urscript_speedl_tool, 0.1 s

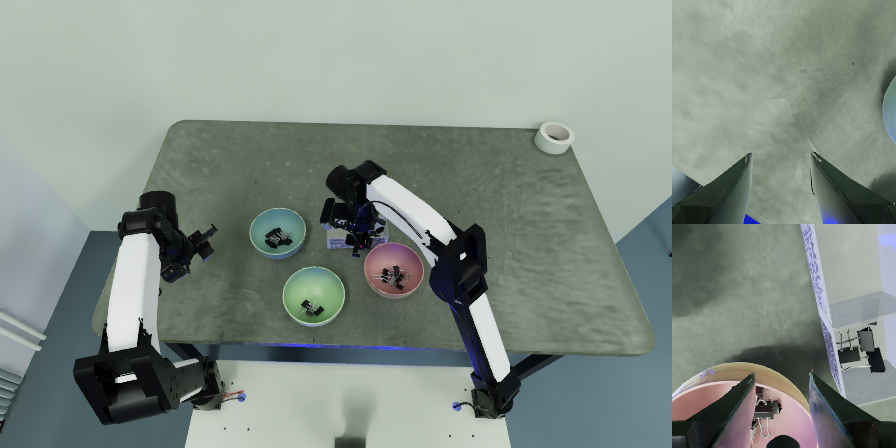R 76 818 509, 8 100 2, 23 -4 97, 31. L -301 759 408, 1 97 24, 76 -16 63, 35. Camera 922, 1 83 56, 100 -1 0

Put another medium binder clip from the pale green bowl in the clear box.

speedl(in_tool([0.052, -0.131, -0.005, 0.08, 0.06, 0.34]), a=5) # right
rq_move(167) # right
speedl(in_tool([0.000, 0.000, 0.000, 0.00, 0.00, 0.00]), a=5) # left
rq_move(156) # left
